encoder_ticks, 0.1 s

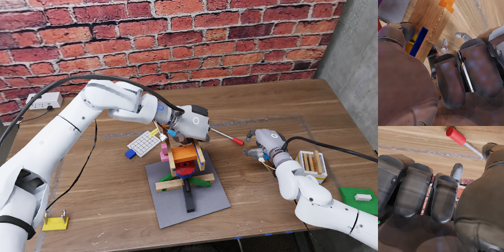R joints -49 -60 -38 -125 -14 -47 -11, 566 -229 97, 37 23 -90, -83 51 -22, 33, tips -59 -144 231, -55 -185 231, -26 -147 133, -5 -150 127, 11 -158 120. L joints -10 38 60 -86 67 -64 1, 532 -25 215, 50 -5 -86, 5 -99 9, 10, tips -67 159 213, -67 176 214, -34 149 119, -14 153 120, 4 157 115. Camera 41 66 873, 64 -10 -76, -15 -99 0
1485,1361,1614,622,1887,1518,1922,33,-59,-144,231,-55,-185,231,-26,-147,133,-5,-150,127,11,-158,120,1940,2476,2729,1064,2813,1318,2059,10,-67,159,213,-67,176,214,-34,149,119,-14,153,120,4,157,115

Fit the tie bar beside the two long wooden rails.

1518,1424,1623,706,1925,1540,1932,35,-59,-144,231,-55,-184,231,-26,-147,132,-5,-150,127,11,-158,120,1940,2476,2729,1064,2813,1318,2059,0,-67,158,213,-67,176,214,-34,149,120,-14,153,120,4,157,115
